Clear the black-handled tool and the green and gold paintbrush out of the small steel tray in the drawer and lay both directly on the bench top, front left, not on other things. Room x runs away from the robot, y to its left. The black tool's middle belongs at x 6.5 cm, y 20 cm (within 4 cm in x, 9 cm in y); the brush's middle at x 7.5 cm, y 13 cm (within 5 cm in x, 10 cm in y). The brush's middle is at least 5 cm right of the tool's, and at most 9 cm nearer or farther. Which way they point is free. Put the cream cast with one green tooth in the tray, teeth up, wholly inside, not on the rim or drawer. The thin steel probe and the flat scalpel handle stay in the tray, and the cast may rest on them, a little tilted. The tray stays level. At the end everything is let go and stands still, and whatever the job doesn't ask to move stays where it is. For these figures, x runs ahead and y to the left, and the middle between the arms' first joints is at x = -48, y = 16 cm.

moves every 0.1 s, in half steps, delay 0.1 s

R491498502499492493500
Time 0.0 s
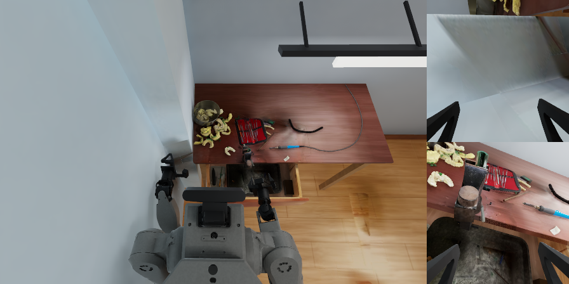C564 R558798344502535594595469510089e572791186 L437789366503539592498592461089e463807219

R485496504499484486500
R475494504500472477500
R472490510500466472500
R462490510500456464500
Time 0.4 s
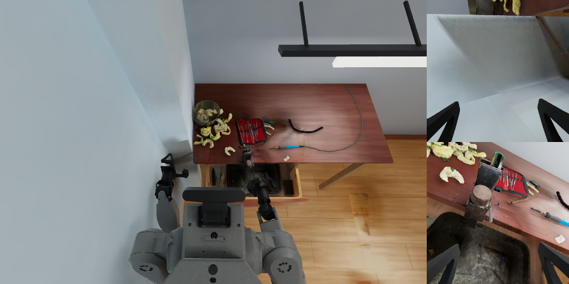C564 R555799345493537592589461522089e581789189 L437789366503539592498592461089e463807219

R456488512501450459500
R452486513498442453500e663460596
R443486515499436447500e675452621
R438484516498428440500e682440649
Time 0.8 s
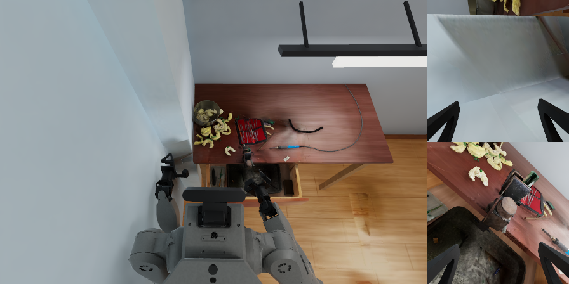C564 R548799346478542588572446544089e602786198 L437789366503539592498592461089e463807219

R431484516499420434500e684430678
R427484517500414429500e680420705
R427484517498408423500e668416729
R426482520498404417500e650416744
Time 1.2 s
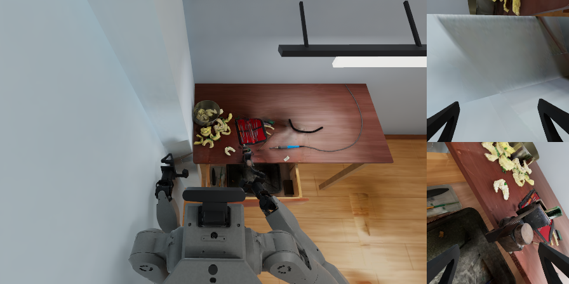C564 R539798347463548579545435561089e619781214 L437789366503539592498592461089e463807219

R431482522499400412500e623424755
R429484523500394406500e593436763
R438488521501398408500e571448750
R446490522501400408500e553454741
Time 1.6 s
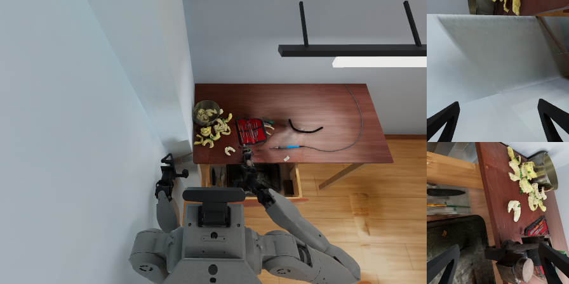C564 R530796348452556568516430569089e629778232 L437789366503539592498592461089e463807219

R452490523501402408500e537462736
R460490524502406406500e524468731
R461492525502406406500e506476730
R467490526504408408500e495480723
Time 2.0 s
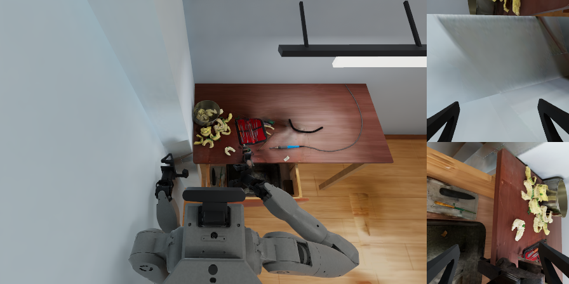C564 R523795348447563556491430570089e631778246 L437789366503539592498592461089e463807219

R467490529504406405500e481486727
R472488530506412408500e472488719
R468486533507408405500e455494724
R470484534509414411500e450494713
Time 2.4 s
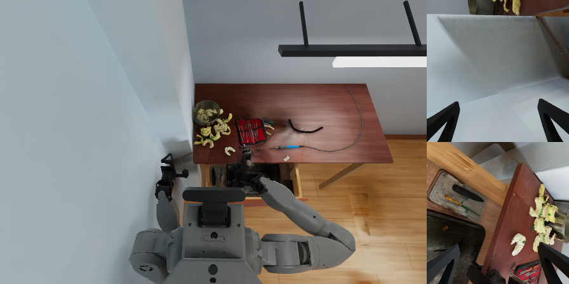C564 R518795348447573544464434566089e630778259 L437789366503539592498592461089e463807219

R460480537508404404500e427496736
R451476541509394399500e408488757
R444474545509388396500e394474772
R439470548510384393500e384456786
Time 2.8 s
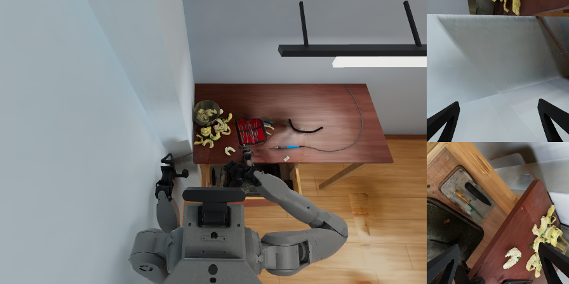C564 R513796348452582531439443556089e627779273 L437789366503539592498592461089e463807219

R440468550512384393500e384438786
R443466553514384395500e383422784
R448464554514392402500e392406769
R454462554515398406500e401394755
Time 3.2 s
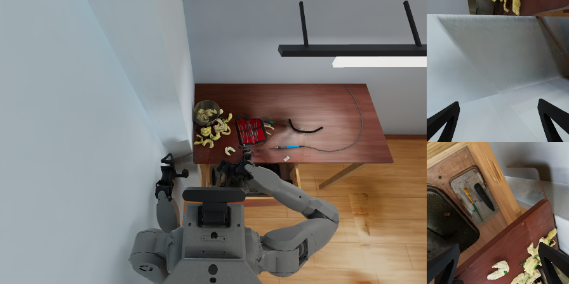C564 R508796349460590520419456539089e621779288 L437789366503539592498592461089e463807219

R463464553517412418500e414398724
R473464550517424428500e425406692
R482466548517436438500e437414662
R486468544516448449500e448426631
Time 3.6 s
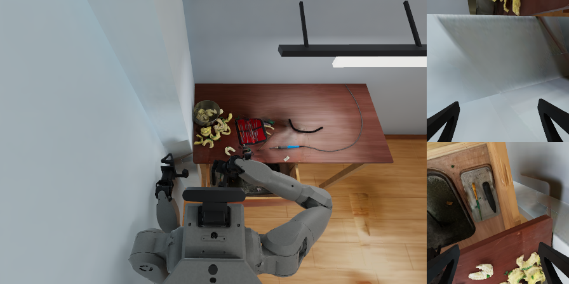C564 R504795350473595513406471519089e615775303 L437789366503539592498592461089e463807219

R490470539513462462500e458440602
R494474531512474473500e470454572
R495480522509484485500e481472543
R494488512503494498500
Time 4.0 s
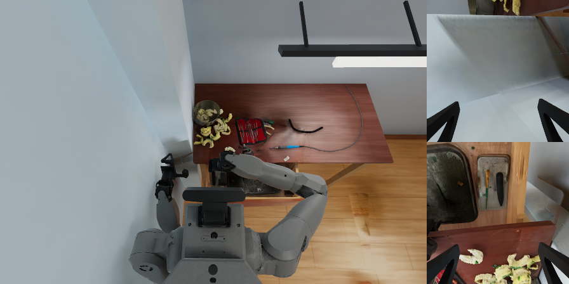C564 R503792355489598515401489500089e610768316 L437789366503539592498592461089e463807219

hold
hold
hold
hold
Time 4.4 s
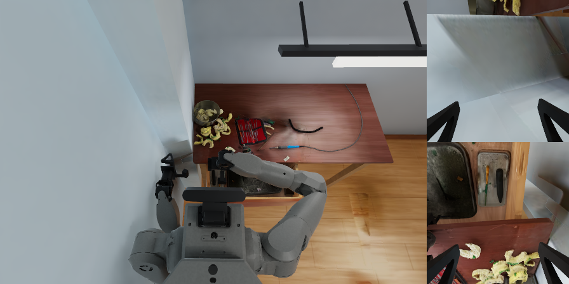C564 R503791356490598515401490499089e609766318 L437789366503539592498592461089e463807219

R503522500500502497492
R502542503499504496492
R504564505499506496478e510486503
R502576503496508495483e511480507
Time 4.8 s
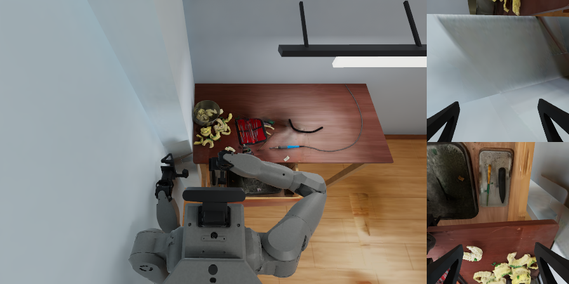C564 R503797356491598515400491500077e609767318 L437789366503539592498592461089e463807219

R510560510499506493492
R513548526503508495484
R505562516502508496483
R504570505498508494491e495496507
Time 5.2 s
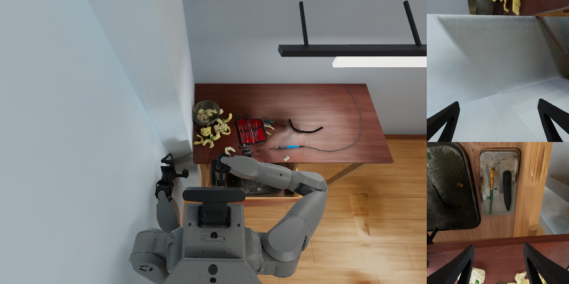C564 R504809358495599515400494505050e610766318 L437789366503539592498592461089e463807219

R503578498497506492484e495496509
R501568507501506494483
R499552524503508498491
R500564510500506497494
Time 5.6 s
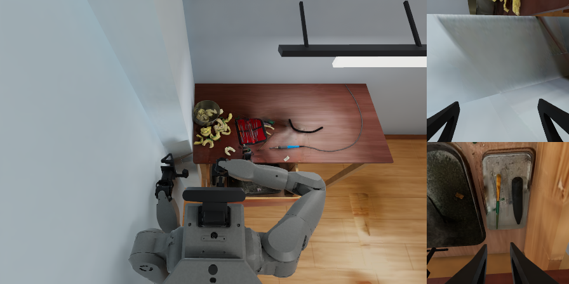C564 R505824358500599514400499510026e609768317 L437789366503539592498592461089e463807219

R500576500498504497493
R500576497498502497495e488514497
R498564501e487510500
R499548506
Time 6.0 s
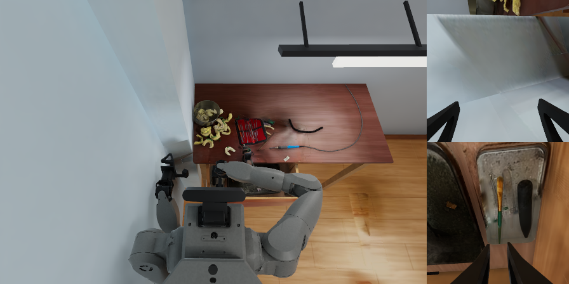C564 R506838358502599512401501512020e606771316 L437789366503539592498592461089e463807219

R497534510
R497530505
R497526502
R498520497
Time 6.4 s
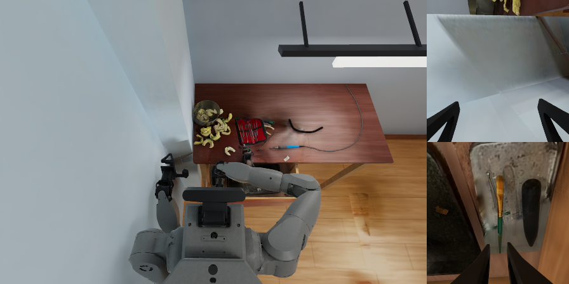C564 R506845361502599514401501513020e605772316 L437789366503539592498592461089e463807219

R499516498
R497514500
R498516501
R497516500
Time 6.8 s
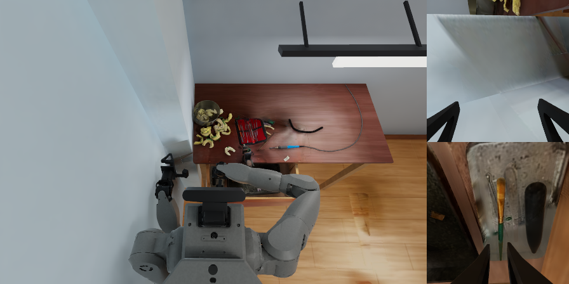C564 R506848361502599514401501513020e605773315 L437789366503539592498592461089e463807219

R497516500
R497512500
R497506500
R497502500
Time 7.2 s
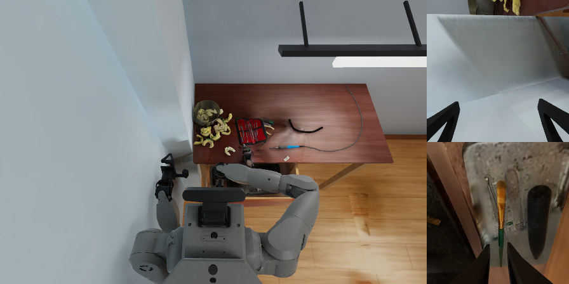C564 R506850361503599513401501513020e604774315 L437789366503539592498592461089e463807219

hold
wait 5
R497506500
R496512498
R496512498
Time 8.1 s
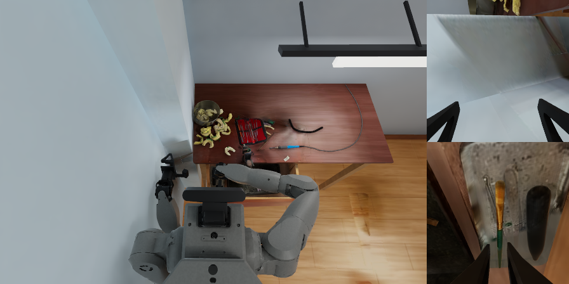C564 R506851361502599514401501513020e604774315 L437789366503539592498592461089e463807219

R498512497
R498514501
R500512503
R500510500
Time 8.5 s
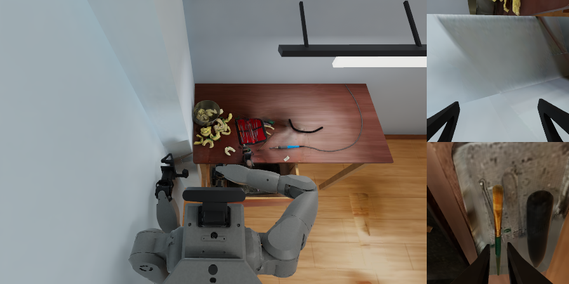C564 R505853361502599514401501513020e603775315 L437789366503539592498592461089e463807219

R500508500
R500508503
R501510502
R501510502
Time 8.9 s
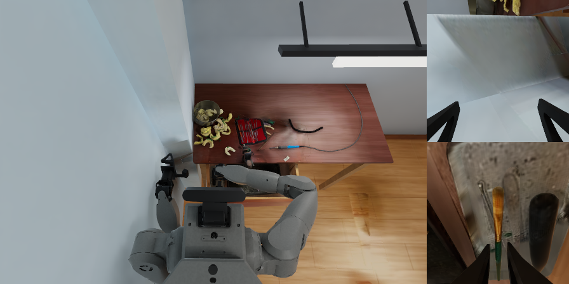C564 R505855361502599514401501513020e602776315 L437789366503539592498592461089e463807219

R500510500
R498508501
R498508501
R498510501e495510491
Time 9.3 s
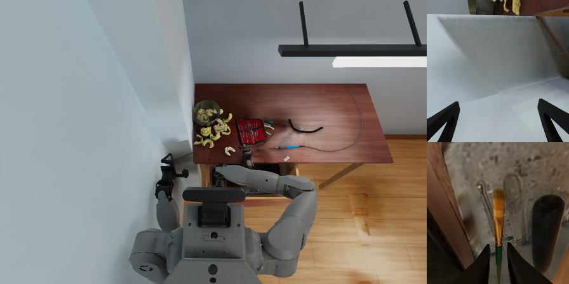C564 R506857361503599514401501513020e602776314 L437789366503539592498592461089e463807219

R500500500
R500500500
hold
hold
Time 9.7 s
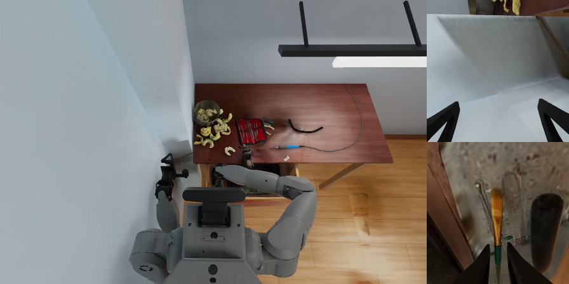C564 R505857362502599514401500513020e601777314 L437789366503539592498592461089e463807219

R503498500
R502498499
R502498499500500500481
R500498500500500500481
R500498500500500500493
R500498500500500500495
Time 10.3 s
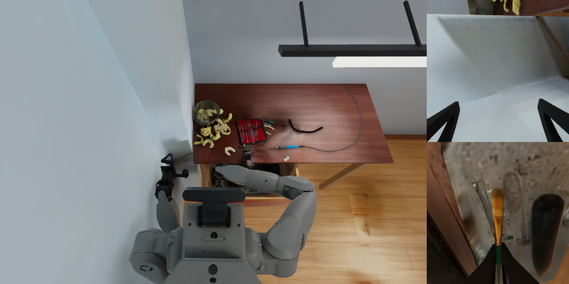C564 R505856362502599514401501513006e601777314 L437789366503539592498592461089e463807219

R500498500500500500495
R500498500500500500495
R498486501
R500474500
R499458498
R501448504
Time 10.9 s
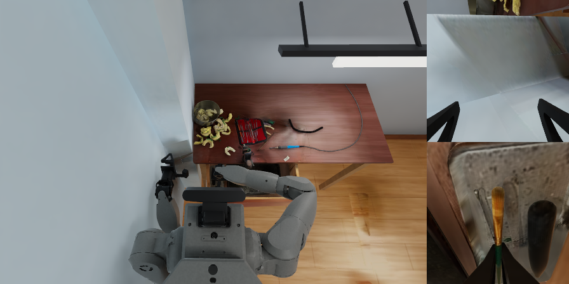C564 R505855360503599513401501512006e602777314 L437789366503539592498592461089e463807219

R502462509
R502484509
R502498503
R504500502
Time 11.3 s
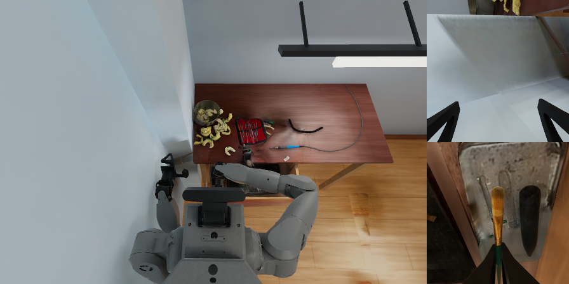C564 R504848361502599514401500512006e603775315 L437789366503539592498592461089e463807219

hold
R504500502
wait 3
R502478493
R502456486
R502424470
R500404464
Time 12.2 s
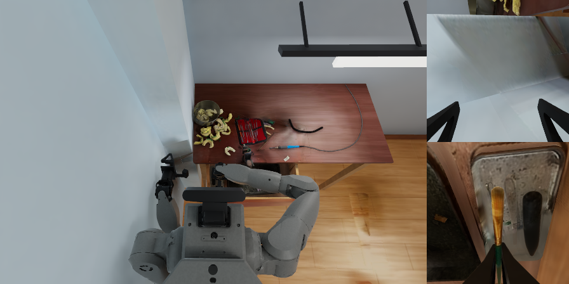C564 R505844357503599512401502512006e605774315 L437789366503539592498592461089e463807219

R501392459
R501392456
R496390475497508502495
R492386499492518503495e502446544
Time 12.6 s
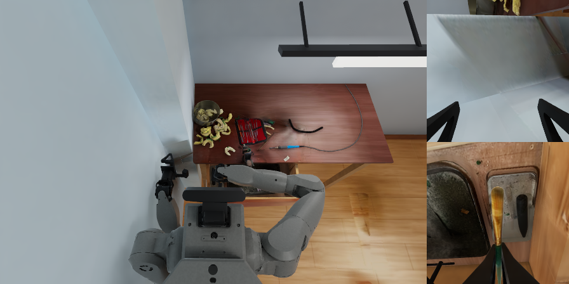C564 R506825348503599511401502513006e609769316 L437789366503539592498592461089e463807219

R489400550495524504495e490436561
R486408582498528504495e479432567
R486444595501524502495
R488474591503520500495
